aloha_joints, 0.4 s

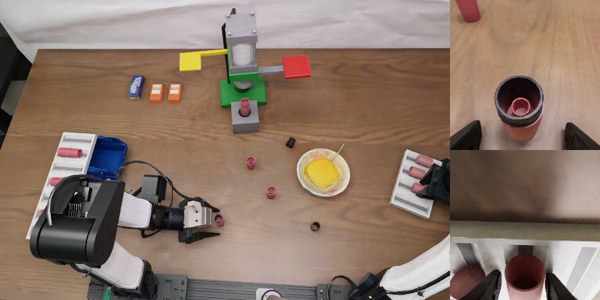R joints -41 115 72 -53 -16 70, 277 -432 29, 12 28 -95, -92 39 0, 35. L joints -3 98 14 6 59 76, 171 99 14, 7 -86 -51, -100 -9 0, 58. Camera -6 -4 856, 41 10 -90, 6 -100 -8
[-0.055, 1.711, 0.251, 0.097, 1.026, 1.333, 0.62, -0.723, 2.014, 1.259, -0.923, -0.286, 1.228, 0.38]

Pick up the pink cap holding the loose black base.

[-0.075, 1.713, 0.244, 0.135, 1.016, 1.294, 0.62, -0.723, 2.014, 1.260, -0.923, -0.286, 1.228, 0.37]
